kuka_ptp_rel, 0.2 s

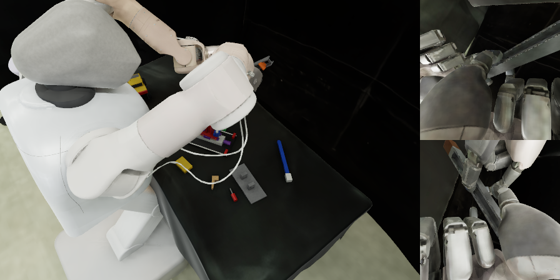R joints 135 -18 -51 92 46 -35 -26, 561 -22 295, 33 76 -56, -31 64 70, 47, tips -51 -69 201, -47 -125 200, -22 -78 97, -3 -80 91, 16 -85 80. L joints 120 -27 -42 98 -31 -43 -21, 567 -1 273, 35 -63 -69, 92 38 12, 16, tips -41 84 193, -40 109 193, -25 78 97, -3 80 93, 15 86 83. Camera -18 -594 950, 36 49 -79, 80 -61 -1

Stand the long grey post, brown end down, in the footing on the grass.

R: PTP_REL {A1 1.80, A2 -1.33, A3 -0.92, A4 1.54, A5 -0.05, A6 0.67, A7 -0.20}
R: GRIP(50.0)
L: GRIP(5.8)
